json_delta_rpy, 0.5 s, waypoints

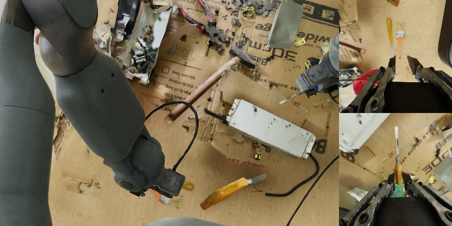R 581 -254 55, 9 -2 -100, 76 65 6, 19. L 203 134 137, 0 1 -100, -98 18 0, 32. Camera 104 49 1192, 26 6 -96, 23 -97 0

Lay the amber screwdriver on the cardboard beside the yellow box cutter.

{"right": {"position": {"x": 0.3, "y": 5.8, "z": 19.9}, "rotation": {"roll": 0.6, "pitch": -0.1, "yaw": -0.5}, "grip": 0.00}, "left": {"position": {"x": -0.1, "y": -0.5, "z": 0.5}, "rotation": {"roll": -0.2, "pitch": 0.0, "yaw": -0.1}, "grip": 0.33}}
